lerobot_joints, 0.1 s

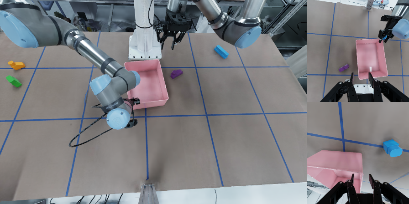R joints 47 -25 50 -121 146 15, 532 -106 108, -62 1 -79, 12 -99 -11, 52. L joints -27 -133 -131 -55 -103 -75, 330 111 309, 13 -7 -99, 5 -100 8, 52. Camera 861 -12 789, -42 6 -91, 5 100 5
{"right_j1.pos": 46.8, "right_j2.pos": -24.8, "right_j3.pos": 49.7, "right_j4.pos": -121.1, "right_j5.pos": 146.0, "right_j6.pos": 15.0, "right_grip.pos": 60, "left_j1.pos": -27.4, "left_j2.pos": -132.8, "left_j3.pos": -131.4, "left_j4.pos": -55.4, "left_j5.pos": -102.7, "left_j6.pos": -74.8, "left_grip.pos": 59}

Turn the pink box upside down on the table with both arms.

{"right_j1.pos": 46.3, "right_j2.pos": -25.8, "right_j3.pos": 50.5, "right_j4.pos": -120.1, "right_j5.pos": 146.1, "right_j6.pos": 15.9, "right_grip.pos": 60, "left_j1.pos": -27.4, "left_j2.pos": -132.8, "left_j3.pos": -131.4, "left_j4.pos": -55.4, "left_j5.pos": -102.7, "left_j6.pos": -74.8, "left_grip.pos": 60}
